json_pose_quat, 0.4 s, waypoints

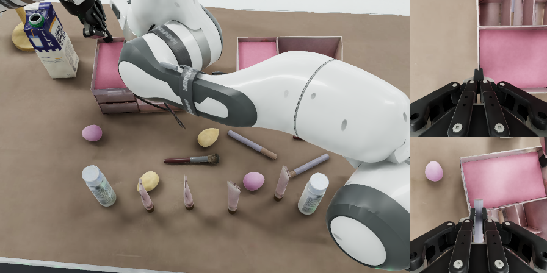R 559 248 148, 15 39 -91, 99 -7 13, 12. L 702 345 114, 3 -26 -96, -99 -12 0, 3. Camera -5 -3 863, 50 8 -86, 9 -99 -4
{"right": {"position": [0.559, 0.248, 0.148], "rotation": [0.090, -0.705, -0.677, -0.192], "gripper": 0.012}, "left": {"position": [0.702, 0.345, 0.114], "rotation": [0.088, 0.743, -0.656, 0.099], "gripper": 0.003}}

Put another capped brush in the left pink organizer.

{"right": {"position": [0.608, 0.227, 0.174], "rotation": [0.133, -0.663, -0.701, -0.227], "gripper": 0.000}, "left": {"rotation": [0.088, 0.743, -0.656, 0.098], "gripper": 0.000}}
